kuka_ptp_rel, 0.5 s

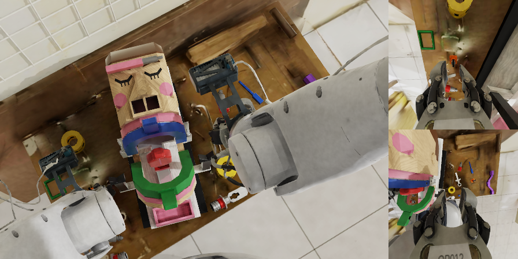R joints 29 -80 -65 -119 84 31 -19, 395 -119 267, 46 5 -88, 16 -99 3, 32. L joints 48 -65 11 -77 -36 51 9, 369 171 44, 36 9 -93, 27 -96 1, 27. Camera 175 1 1114, 25 -6 -97, -25 -97 0

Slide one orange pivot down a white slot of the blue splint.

R: GRIP(32.3)
L: PTP_REL {A1 -1.75, A2 -2.82, A3 4.30, A4 5.01, A5 -3.73, A6 -3.80, A7 0.95}
L: GRIP(28.3)
